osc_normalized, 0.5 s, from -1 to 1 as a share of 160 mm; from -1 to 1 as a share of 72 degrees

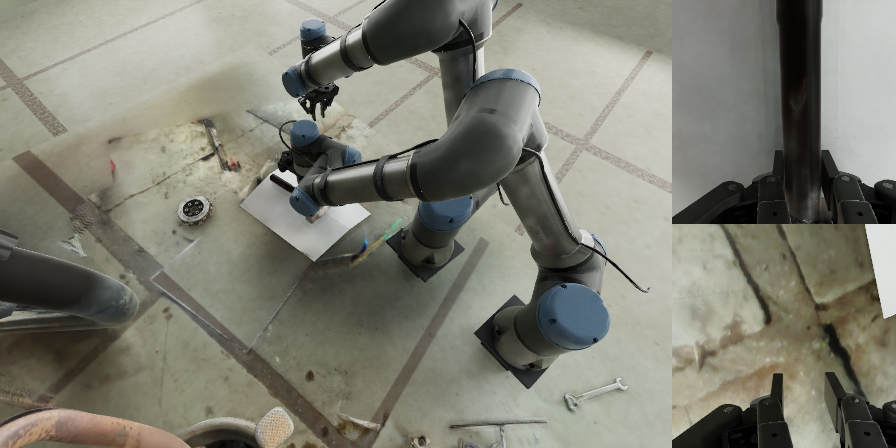R -60 -772 127, -1 1 -100, 98 -18 -1, 30. L 153 -526 44, 1 0 -100, -97 -24 -1, 25. Camera 472 21 941, -32 -41 -86, -79 61 0

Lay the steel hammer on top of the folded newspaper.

[0.000, 0.000, 0.000, 0.000, 0.000, 0.000, 0.31, 0.000, -0.001, -0.026, 0.000, 0.000, 0.000, 1.00]
